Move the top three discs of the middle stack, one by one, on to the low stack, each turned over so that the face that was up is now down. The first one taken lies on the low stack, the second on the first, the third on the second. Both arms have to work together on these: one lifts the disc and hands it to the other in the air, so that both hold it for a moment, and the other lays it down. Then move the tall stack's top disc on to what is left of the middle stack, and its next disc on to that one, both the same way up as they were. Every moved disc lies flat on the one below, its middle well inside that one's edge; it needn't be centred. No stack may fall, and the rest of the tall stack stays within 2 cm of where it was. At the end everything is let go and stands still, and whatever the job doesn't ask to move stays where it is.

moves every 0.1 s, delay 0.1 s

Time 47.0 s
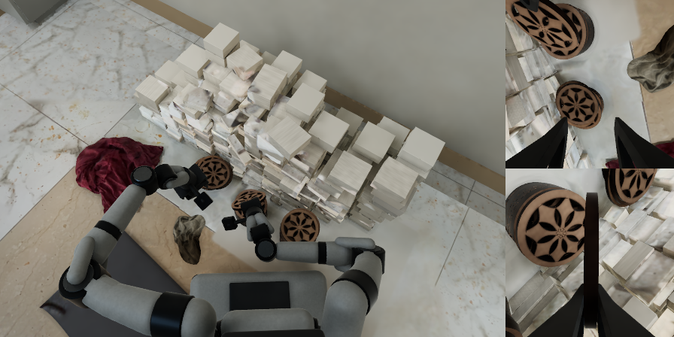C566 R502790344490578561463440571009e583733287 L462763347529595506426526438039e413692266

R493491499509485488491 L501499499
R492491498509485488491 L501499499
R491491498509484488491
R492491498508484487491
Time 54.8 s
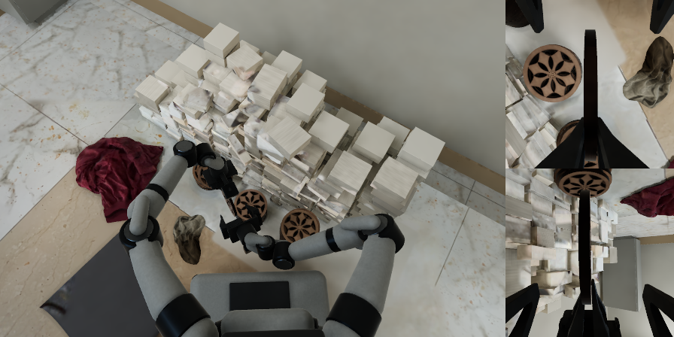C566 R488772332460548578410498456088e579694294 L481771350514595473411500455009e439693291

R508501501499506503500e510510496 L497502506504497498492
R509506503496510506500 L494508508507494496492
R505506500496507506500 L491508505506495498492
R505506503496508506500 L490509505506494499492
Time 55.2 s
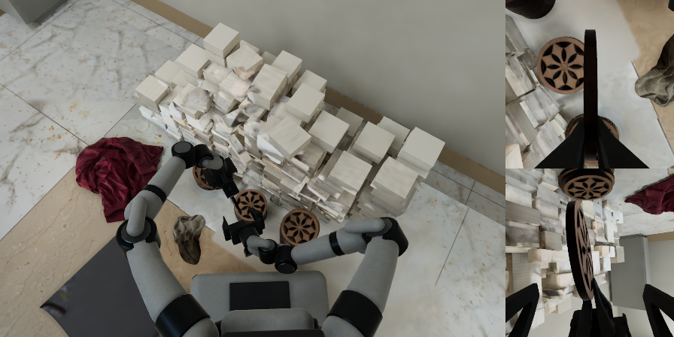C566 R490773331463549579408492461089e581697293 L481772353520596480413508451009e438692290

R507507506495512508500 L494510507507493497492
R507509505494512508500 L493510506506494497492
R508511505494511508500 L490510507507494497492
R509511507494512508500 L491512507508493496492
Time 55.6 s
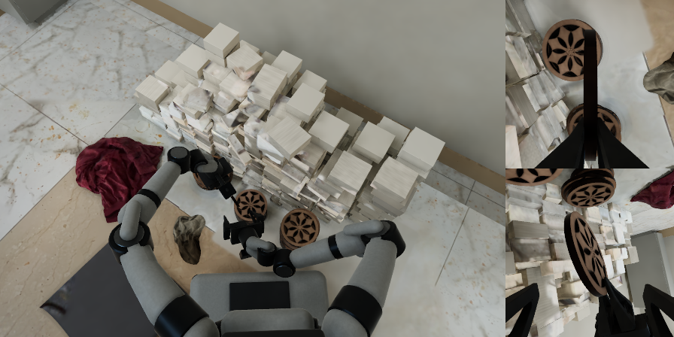C566 R491776331467551579406480474089e582703293 L479774356525596492418517445009e434692288

R510511506495511507500 L492513504506494497492
R509512505495512507500 L491513505506493497492
R510513506494513508500 L492512507507493496492
R508511506494511507500 L492512506506494497492
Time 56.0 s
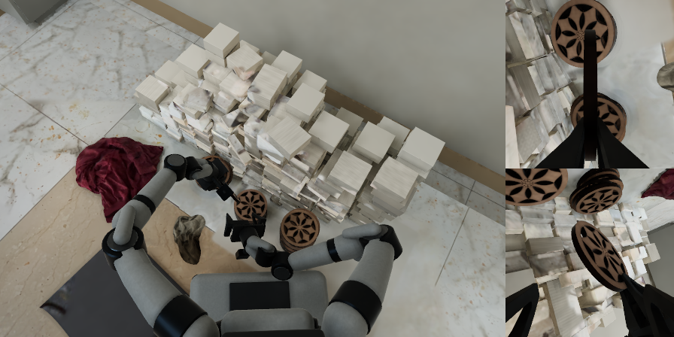C566 R493780332473554579406468489089e583710292 L477778359531595505425527440009e431692285

R508511504494511507500 L491513505506493497492
R509511506494512508500 L492512506508493496492
R509512505495511507500 L493511505507494497492
R509512504495511507500 L491512505506494497492
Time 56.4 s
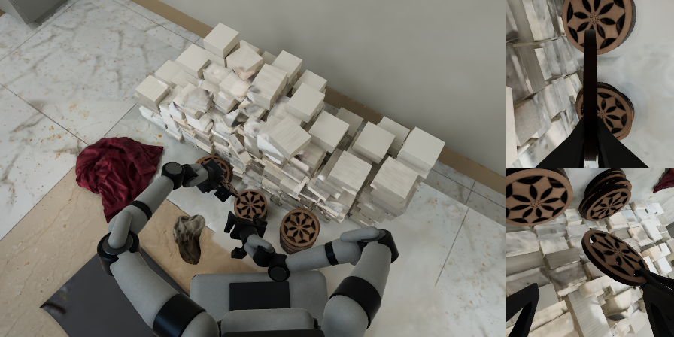C566 R495783333477559578409458505089e584717291 L474782362535592518433538436009e428694283

R509513505494512508500 L493512507507493496492
R508511505494511507500 L493513505506494497492
R508512504495511507500 L492514504506494497492
R508512504494512508500 L493512506508493496492
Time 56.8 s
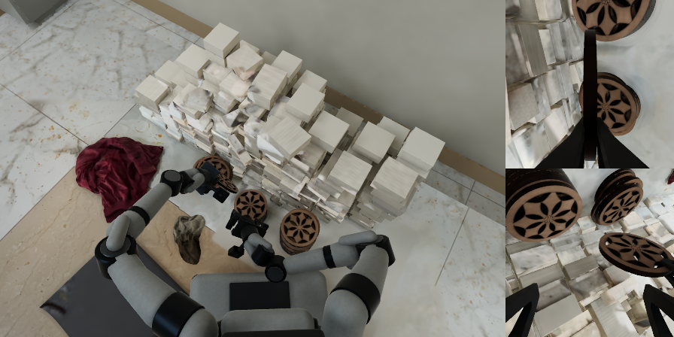C566 R497788333482563575416450522089e584723290 L472785365537588530440547435009e426696281

R507512504495511508500 L493511505507494497492
R507511504495510508500 L492513504506494497492
R508512504494511508500 L493513506507493496492
R508511504495511507500 L493512504506494497492
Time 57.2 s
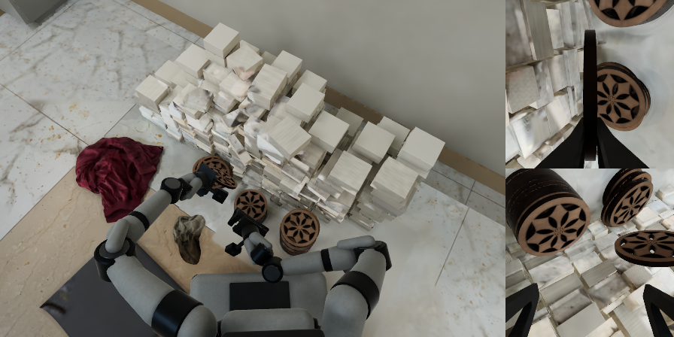C566 R498792334485568572426444537089e584729287 L469789369538582543449557436009e425699280

R507511503495511508500 L494512504506494497492
R507513503494512509500 L493512506508493496492
R507511503494510507500 L494512505507494496492
R508512501494510507500 L494513505506494497492
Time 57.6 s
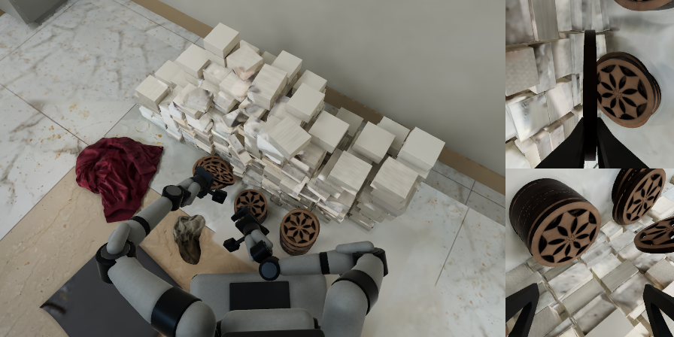C566 R500796335488572568439440552089e584735285 L467793371538575555458566438009e424704280

R508511502494512508500 L492510509508493496492
R507510502495511508500 L492509508507494497492
R505512501495510508500 L494512506506494497492
R506513503494511509500 L494511508508493496492
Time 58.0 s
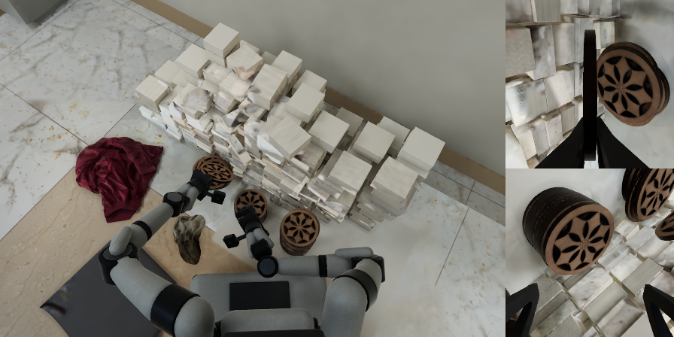C566 R502800336489576564453440564089e584741281 L464796374536567565467574441009e424709279

R507513503494511507500 L495510507507494496492
R506513501496508505500 L496510503504496498492
R504513501497505504500 L497507503503497499492
R503512503498504503500 L497503504504497499492e498512497
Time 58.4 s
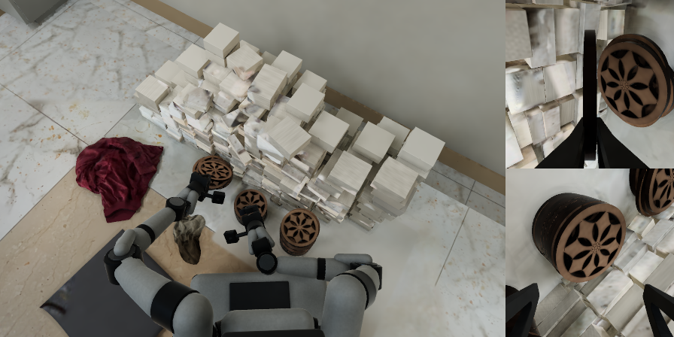C566 R504805336489580559466441573089e584746278 L462800376533560572475580445009e425714280

R504511503498504502500 L497503504503498499492e497513496
R503511503498504502500 L499506500502498499492
R502510503499503502500 L497507499
R502509503499503501500 L498504500502499499492
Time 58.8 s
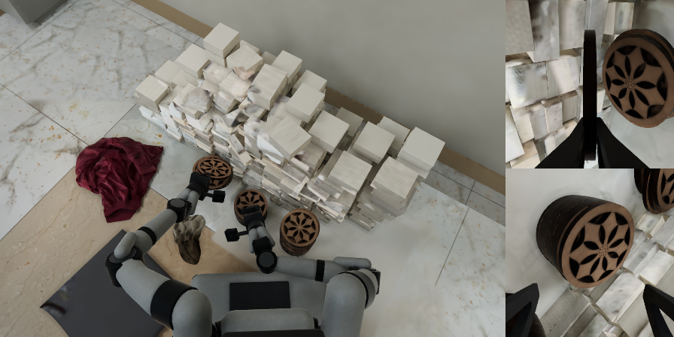C566 R504808337489581558472442576089e583749275 L462801377532557576478582448009e424718279

R503509502498503501500 L498501502502499499492
R502507503499503501500 L497502502502498499492
R503506503499502501500 L499503502e497511495
R502506501 L499503502e497511495
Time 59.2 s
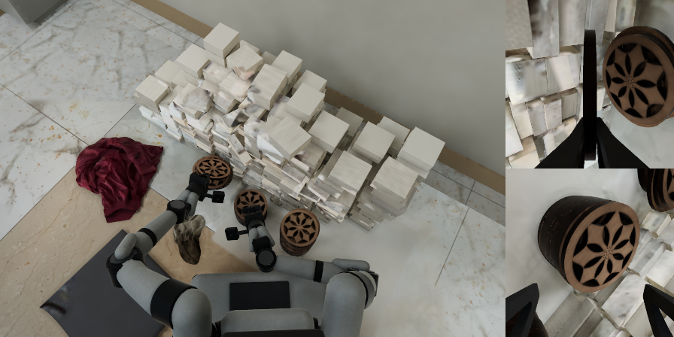C566 R505811337489582557475443578089e582751274 L461801378531554578480584450009e424719278

R502505503500502501500 L500505498500499500492
R503506503500503501500 L497508497
R503507502499503501500 L497505499501499500492
R503507502 L498502501
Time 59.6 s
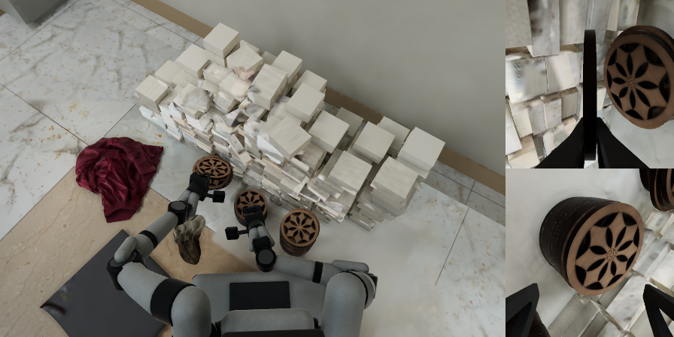C566 R505813338489582556478443579089e582753273 L461802378531553579481585450009e424722277

R503506503499502501500 L497502501502499500492
R503507503499502501500 L498503501e497511494
R502507503499502501500 L499503502501498500492e497512494
R502507502499503501500 L500506498500499499492
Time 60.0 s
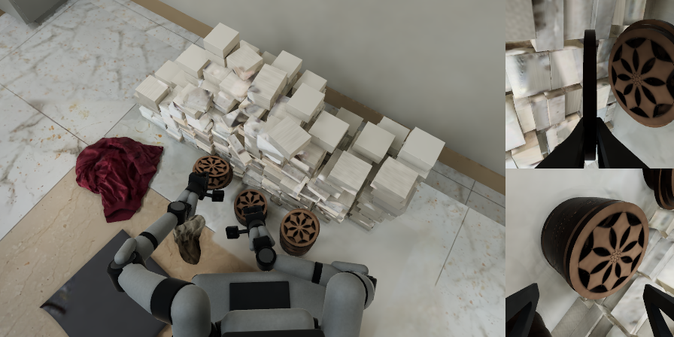C566 R505815338488583555481444580089e581754272 L460801380530550581482587453009e424725276

R502504502 L499507496
R502502502 L499503499
R503502502 L498500501
R503502502 Le498505496
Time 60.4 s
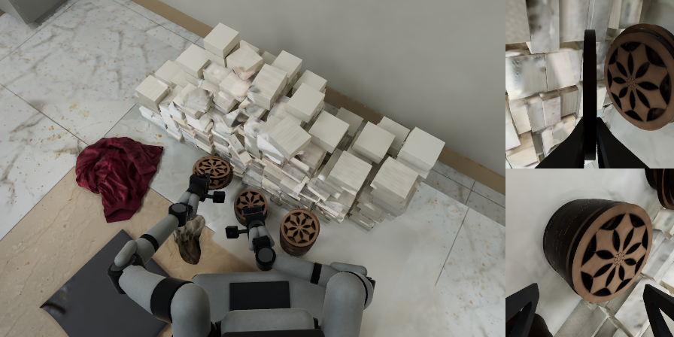C566 R505816338488583555482444581089e580755271 L460803379530551581483586452009e424727275

R503502502 Le498505496
R502501502 L501503498
R502500501 L502505497
hold
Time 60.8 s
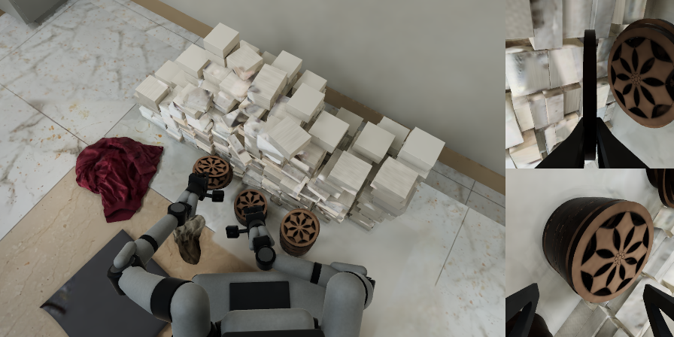C566 R505816339489583555483444581089e580755271 L460803379529550582483587453009e423727275

hold
hold
L500498501
L500498501
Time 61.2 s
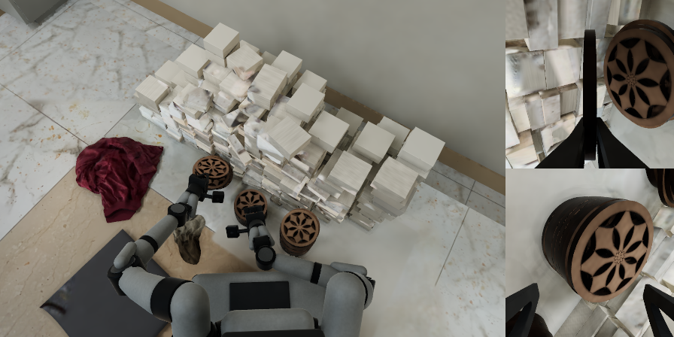C566 R505816339489583555483444581089e580755271 L460803379529551581483586452009e423728275

hold
hold
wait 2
R500506502 L500505502
R501512504 L500511503
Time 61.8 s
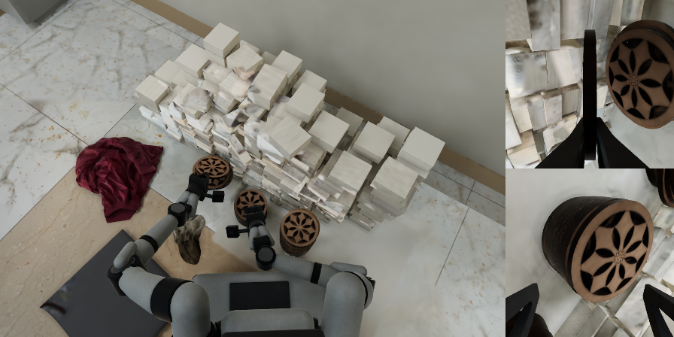C566 R505816339489583555483444581089e580755271 L460803379530550581483587453009e423728275

R501514504 L499513503
R498513501 L501513501
R497513502 L501510502501499500492e504514498
R499515503 L501509502e504514497
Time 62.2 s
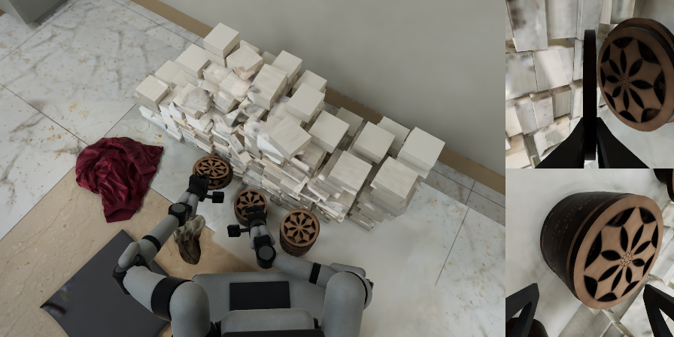C566 R506821341490583555483444581089e579757270 L459807380529551581483586452009e425731276

R498516503499499501500 L501512499
R498514503 L503512499
R498514501 L499507501
R498515500 L499504502
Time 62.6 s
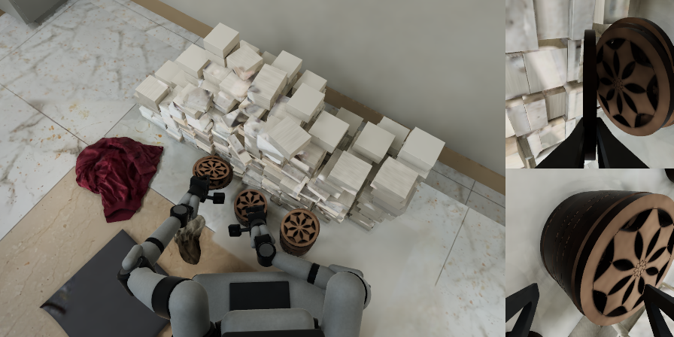C566 R507826342489583555483444581089e577759269 L459811380529551581483586452009e427735275

R497516498 L500503501e501509496
R498511497 L500504499499500500527e499508495
R497506496 L501507496497500501527
R499505491 L500510494495500502522
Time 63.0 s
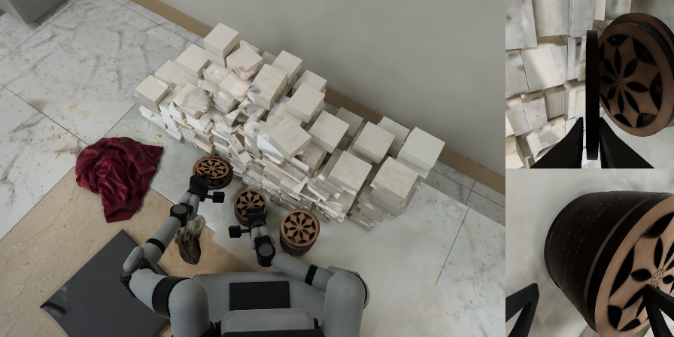C566 R507831342489583555483444581089e576760268 L459812381528551581483586452022e428737274

R500506487 L498512494493500503500
R501505485 L497514492493500503500
R501505484 L496514492494500502500
R501505485 L496513493495499502500
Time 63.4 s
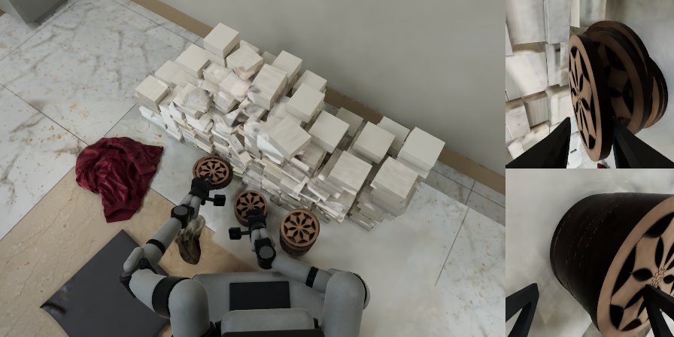C566 R507831340488582556484443580089e577760267 L460817378528558577480581445034e428737274

R501504486498499500484 L495514492494499502500
R501504485498499499484 L496514491494500502500
R501504486498500499490 L494513491495499502500
R500505489497499499484 L494510489496499502500
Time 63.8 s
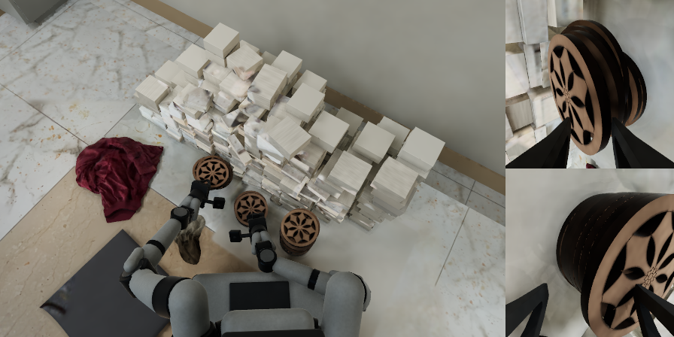C566 R507830338488582557484442580073e578760266 L458821375526564572478577440034e427737274

R499503495497499500484 L493507487497499501500
R499503497497499500491 L493505487
R500506495497500499484 L495499488497500501500
R500505496497500499484 L497494488497502501500
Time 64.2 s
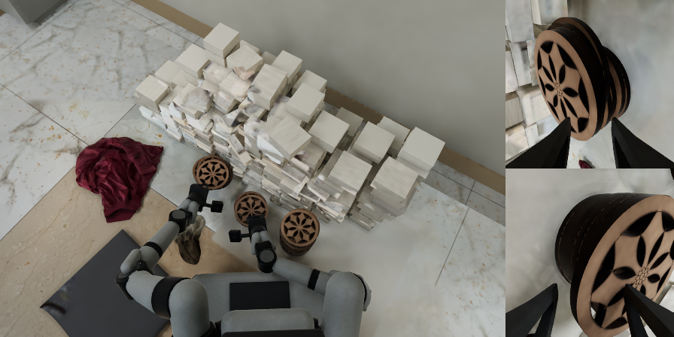C566 R507828338488581557484442580053e578760266 L457823371525567570476575438034e425736273

R500506495496499499490 L496492490497502501500
R502505492496499499460 L495487496497502502500
R502501492496500499460 L498485496497503502500
R502500489496499499462 L500484496497503501500
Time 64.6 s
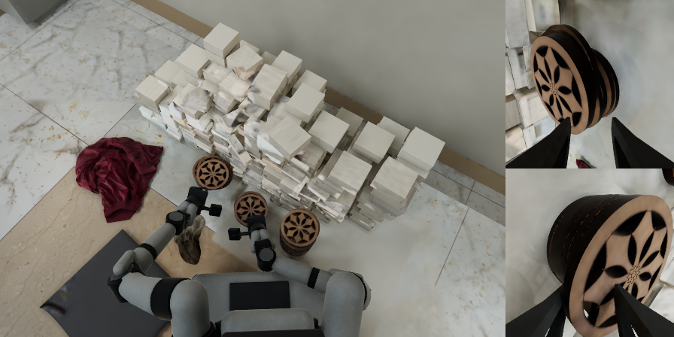C566 R506826340488581558484441579037e578759267 L456820367526570566472571435034e422732271

R503501487495499499465 L499486495496503501500
R503502487495499499467 L499486495496503502500
R503502486495500499469 L500485495496503502500
R503505487495499498471 L500489497497502501500
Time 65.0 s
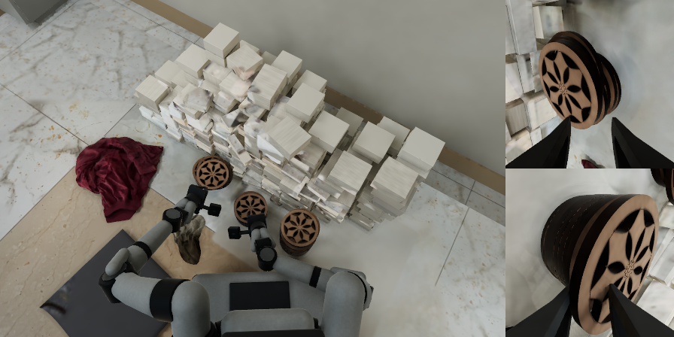C566 R506822340487580558485441579029e580758268 L457815365528574561468567433034e419726270

R502504488496499498472 L499490497497502501500
R502501489496499499473 L500489495496503501500
R501499489496499499474 L501485495496504501500
R502498490496499499475 L499484496497503501500
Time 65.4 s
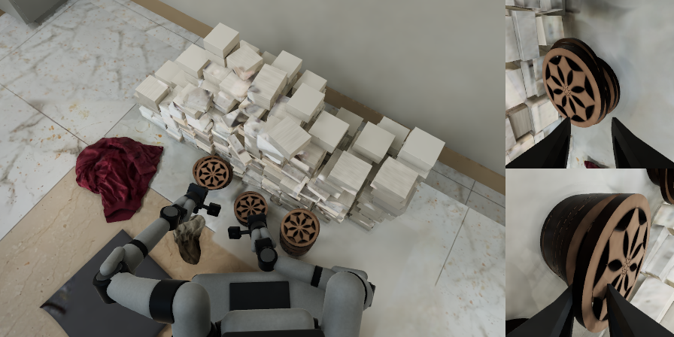C566 R506819339487581558484441579025e581757268 L458810364530577556464564432034e417721270

R501498490496499499476 L500485495497503501500
R501497491496499499477 L501487494496504501500
R501497491496499498478 L500486495496504502500
R501499492496499499479 L499488497497502501500
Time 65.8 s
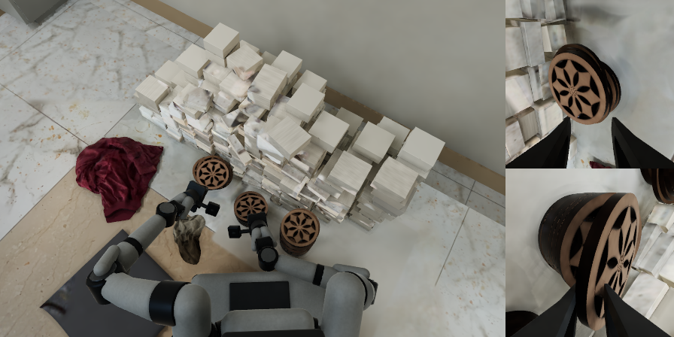C566 R506815339487581557484442580021e582755270 L458805362531580551459560432034e416716269

R500499494497499499480 L500488496497502501500
R500498496497500499481 L501488494496503501500
R500496497497500499482 L501485494496503501500
R499494499497499499490e502492509 L500484496496503501500
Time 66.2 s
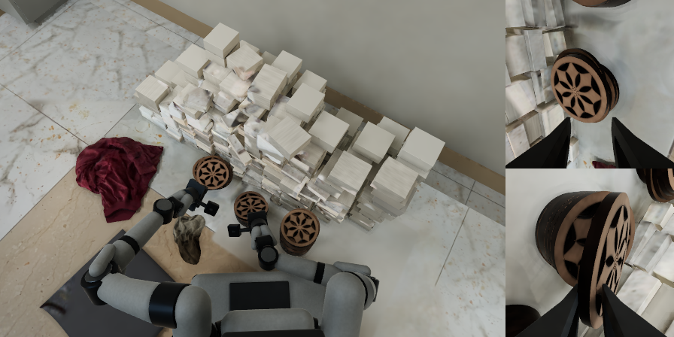C566 R507812340488581557484442580018e583753272 L459800360532583546455556431034e415712269

R498494499497499499490e502491509 L500486494496504502500
R498494499497499500485 L501486494496504502500
R497494498497499500486 L502485494496503501500
R498498495496499500487 L501489496497502501500
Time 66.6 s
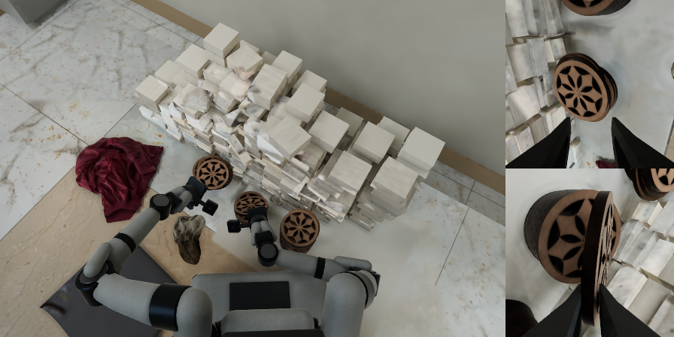C566 R506807342488581557484441579013e583750275 L459794358532586540449552431034e414707268

R499498497496499499488 L500489496497502501500
R499499497496499499490 L500488494496503501500
R498497499497500500490 L501485494496503501500
R497495500497500500490 L501484496497503501500
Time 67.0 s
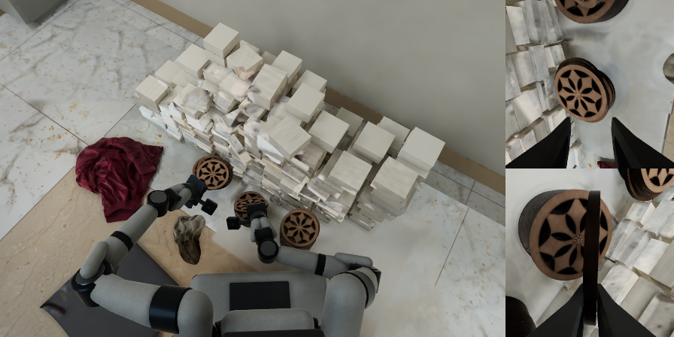C566 R506804344488582557483442580010e583748277 L459790356533588535446548431034e413704268

R497493502 L502485495497504501500
R497491503 L501485495496504501500
R497490504 L500484495496503501500
R496490505 L500487498
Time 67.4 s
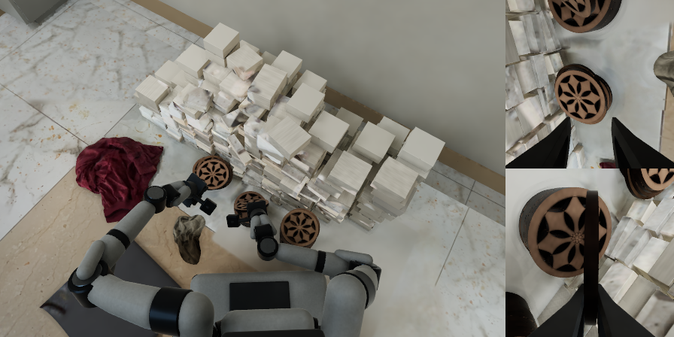C566 R506802345489583554483445582009e583747279 L460785354533590528441543432034e413701267

R496491503500499500491 L500486498498502501500
R496491502501498500491 L501486496496503501500
R496490501 L502482497497503501500
R496491501501498499491 L501482498497503501500
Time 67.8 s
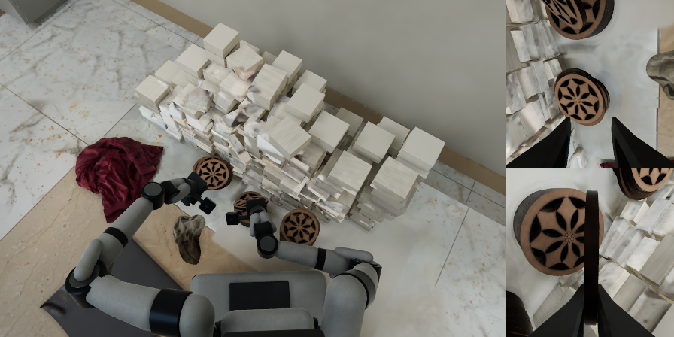C566 R505799346489583555483444581009e583745280 L461780352532592523437539433034e413698267

R497493500500497498491 L501483496497504501500
R498492500501498498491 L501483497497503501500
R498492501501498499491 L500484497497503501500
R497494499 L500487498497502501500
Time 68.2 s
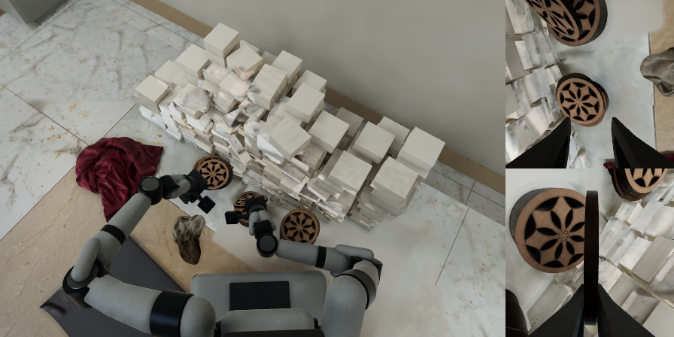C566 R505796347489582555480444580009e583743282 L462774350532593517433535435034e413695267

R496495499501496498491 L500487498497502501500
R497496498502495496491 L500486497497502501500
R496495498503494495491 L500483497497503501500
R497496498503494495491 L501483497497503501500
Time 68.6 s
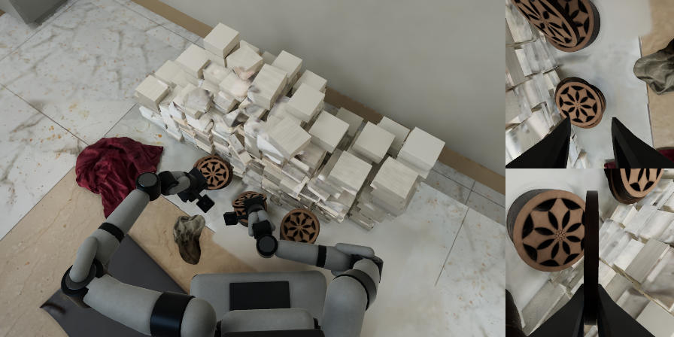C566 R504794346489581557476442578009e583741283 L462770348530595511429530436034e414693267

R497497499503494495491 L501483497497503501500
R499498499502495496491 L501487498498502501500
R497496498504492493491 L500489500498501500500
R495493497507487489491 L501490499498502500500
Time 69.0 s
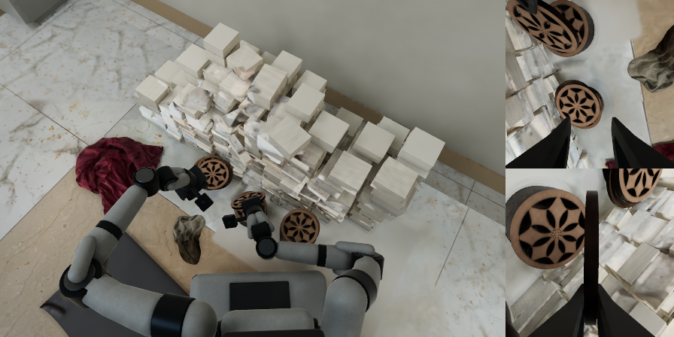C566 R503793346489579560467440573009e583738284 L462764347529596506426527438034e414691267

R492492497508484487491 L501493500
R493490499509485487491 L501496501
R494490499509485487491 L501498501
R493491498508485487491
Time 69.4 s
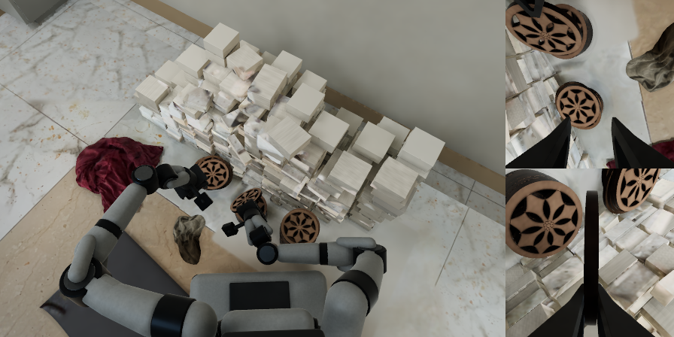C566 R500790344489574566444440557009e583732288 L462763346528596505424525440034e414690267

R493490499509485488491
R492490499509485488491
R492491497509485487491e496477510
R492490498509485487491e495476510
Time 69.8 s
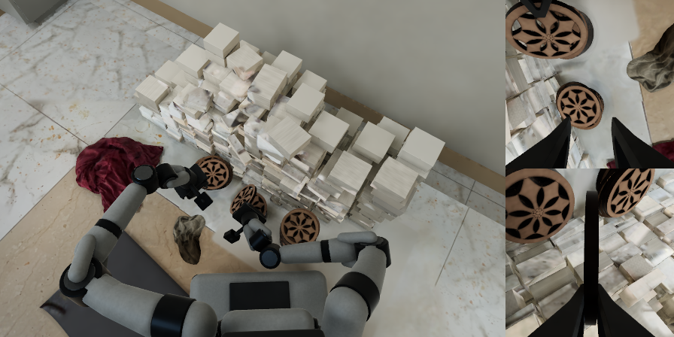C566 R498787343486568572425445537009e583724290 L462762347529596505425526439034e414690267

R491488499509484487491
R491488499510484487491
R492490498509485487491
R492492497509486488491
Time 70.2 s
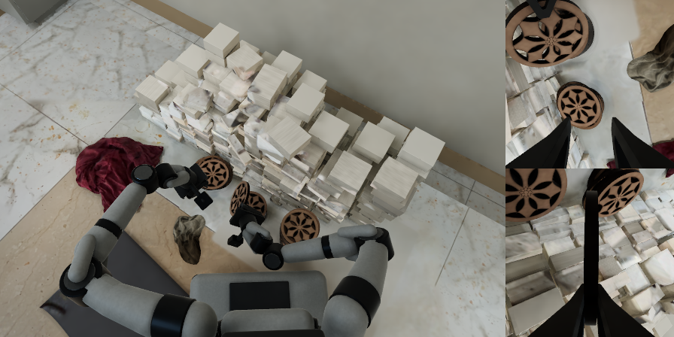C566 R495783342481561577412455513009e582716293 L462762347529596505425526439034e414690267

R495493500506491492491
R496495499505491492491
R495495498506490491491
R495495497506490492491
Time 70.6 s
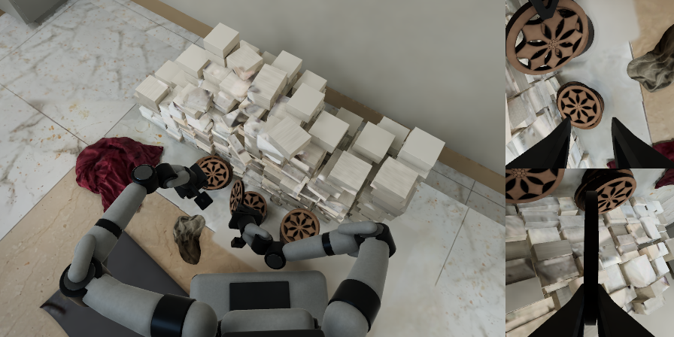C566 R493781341476557579406465497009e580710294 L462762347529596505425526439034e414690267

R494494498506491493491
R494494498506490493491
R494495498505490492491
R496496499504493493491
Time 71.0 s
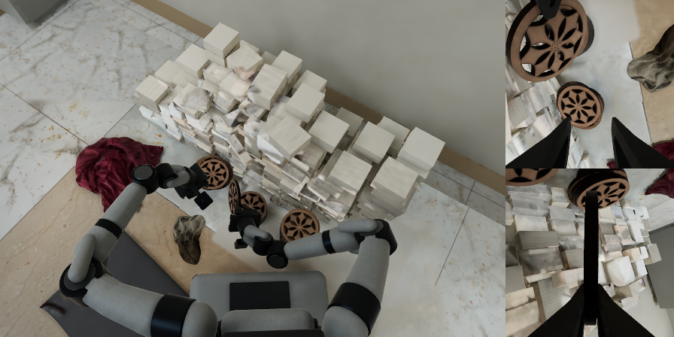C566 R491779340472553580405475483009e579706295 L462762347529596505425526439034e414690267

R496496499505493494491
R496497498505493494491
R497497498504493494491
R496496499504493494491
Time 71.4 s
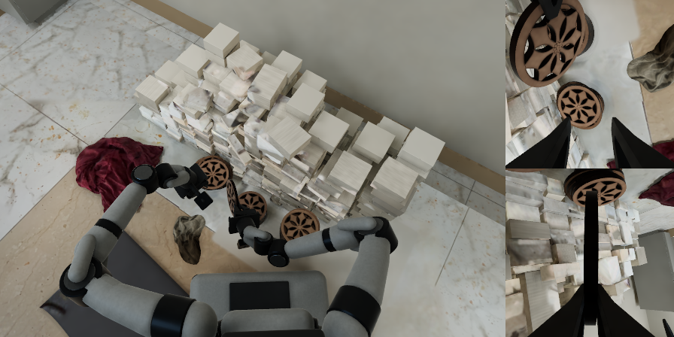C566 R490777340469551580405483474009e578702295 L462762347529596505425526439034e414690267

R496496498504493495491
R496497497504493495491
R496497498504493494491
R496497498504492494491
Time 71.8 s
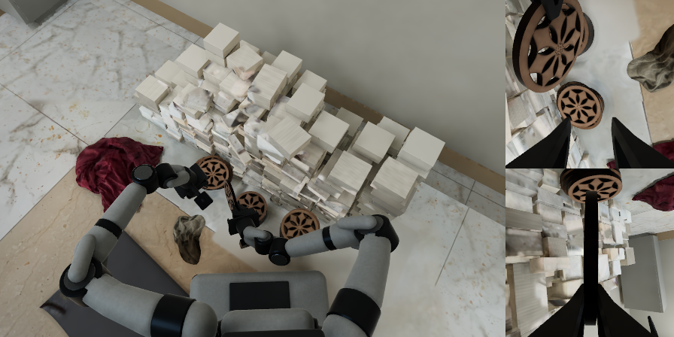C566 R488776339465549580407490466009e577699296 L462762347529596505425526439034e414690267

R496496499505493494491
R497498499504494495491
R497499498503495495491
R499499499502497497491
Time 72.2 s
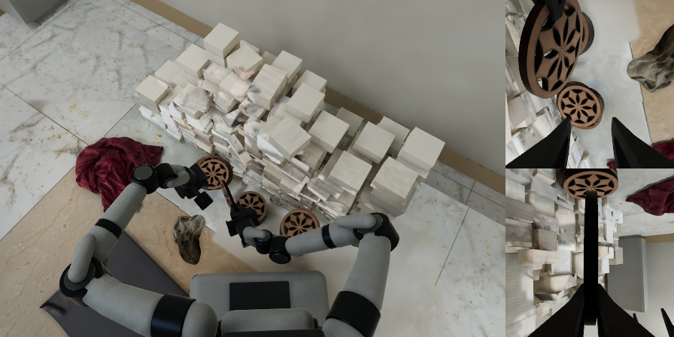C566 R487774338462548579409497458009e576696296 L462762347529596505425526439034e414690267

hold
hold
hold
L505500501497502501500
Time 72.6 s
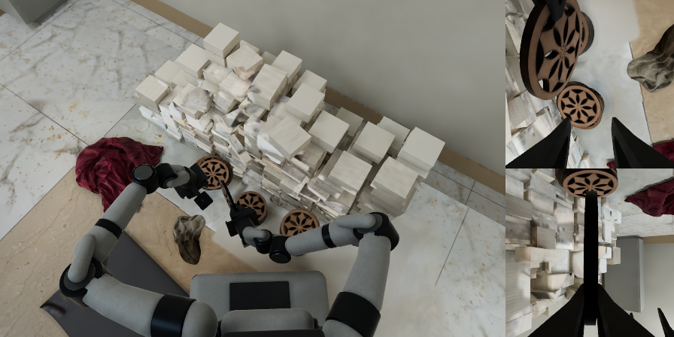C566 R487774338461547579410499457009e576695296 L462762347529596505425526439034e415690267

L510500503495504503500
L516499504494506503500
L519497506495506502500
L517497506495506502500
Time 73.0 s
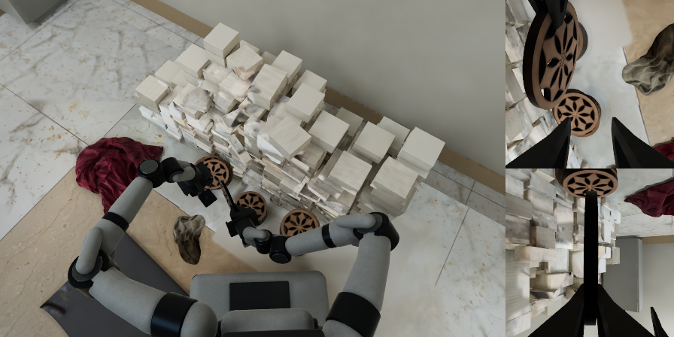C566 R487774338461547579410499456009e576695296 L465763347525597496421518441034e417692272

L517498505495506503500
L514498505496505502500
L515498505496505502500
L514499505495505502500
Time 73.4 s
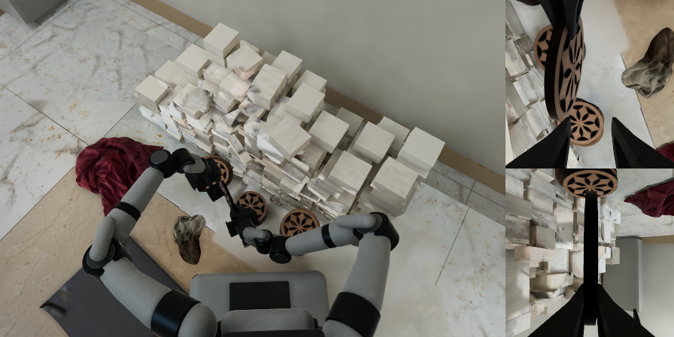C566 R487774338461547579410500456009e576695296 L470763349521597487417511446034e422695279

L517499505494506502500
L518499505494506502500e524498519
L516500504496505502500e524493516
L514501503497505502500
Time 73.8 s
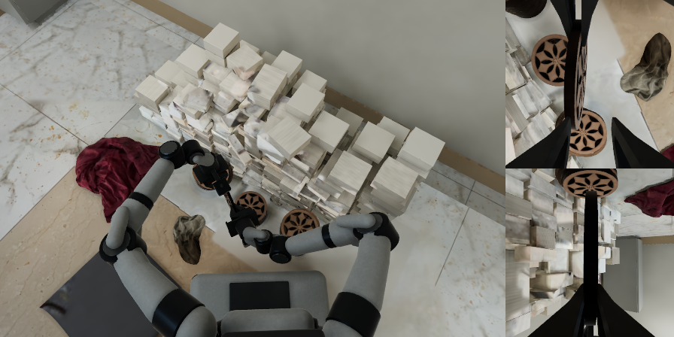C566 R487774338461547579410500456009e576695296 L475764351517596477413503451034e429697286

L514503502497505502500
L512507500496504502500
Re504504499 L509510498498502501500e515496507
Re504504499 L504515497e511493503
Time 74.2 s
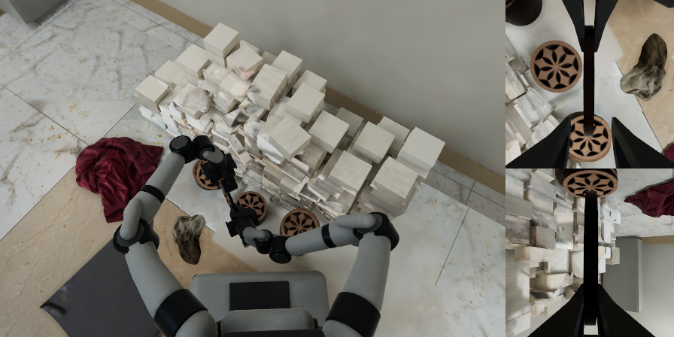C566 R487774338461547579410500455009e576695296 L480765352512595472410498456034e436697291

L502512498
L504504501
L503505500
L501506499e506495501
